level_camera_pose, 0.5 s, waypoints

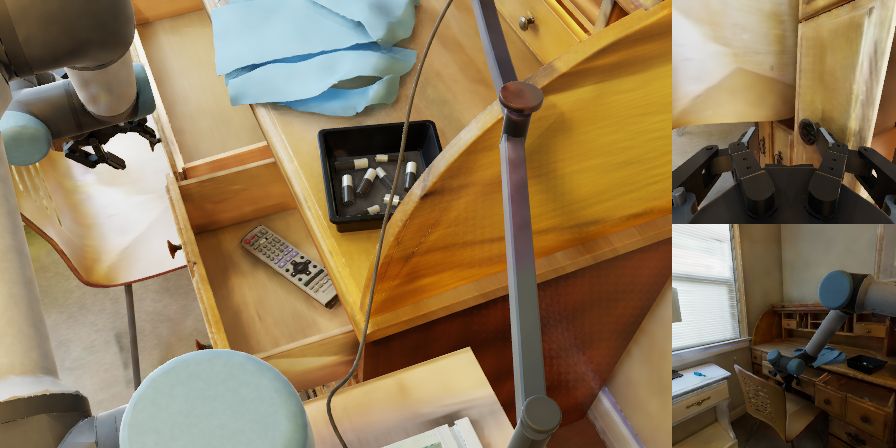R -340 946 886, 53 83 19, 77 -56 30, 65. Camera 854, 0 79 61, 100 0 0
R415737472553583519577444530065

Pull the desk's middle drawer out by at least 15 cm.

R400735466547587518581450531064
